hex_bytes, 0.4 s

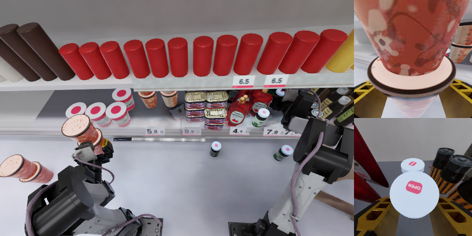R 467 636 540, 8 34 94, 100 -1 -8, 44. L -410 594 289, -29 6 95, 96 2 29, 81. Camera 700, -7 82 57, 100 8 0

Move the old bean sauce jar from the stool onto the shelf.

86D7F871B80980D7FC50F864CD37956FC80C813334
